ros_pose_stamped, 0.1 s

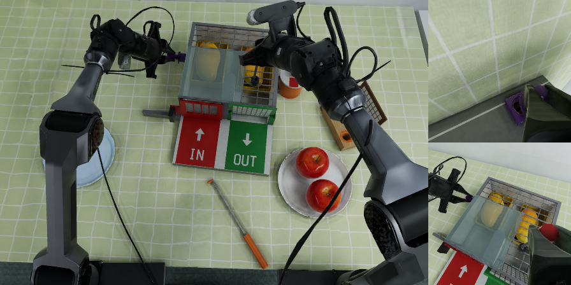R 468 -84 250, 67 28 -69, 36 -93 -2, 18. L 583 148 49, 36 -48 -80, 89 -8 44, 14. Camera -6 0 850, 38 2 -92, 4 -100 0
right_pose: {position: {x: 0.4680, y: -0.0840, z: 0.2501}, orientation: {x: -0.904, y: -0.167, z: -0.384, w: 0.082}}
right_gripper: {position: 0.0178}
left_pose: {position: {x: 0.5833, y: 0.1477, z: 0.0492}, orientation: {x: 0.733, y: 0.603, z: -0.013, w: 0.314}}
left_gripper: {position: 0.0137}

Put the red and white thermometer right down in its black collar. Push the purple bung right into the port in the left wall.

right_pose: {position: {x: 0.4695, y: -0.0854, z: 0.2354}, orientation: {x: -0.908, y: -0.166, z: -0.378, w: 0.076}}
right_gripper: {position: 0.0024}
left_pose: {position: {x: 0.5776, y: 0.1238, z: 0.0394}, orientation: {x: 0.737, y: 0.600, z: -0.029, w: 0.309}}
left_gripper: {position: 0.0000}
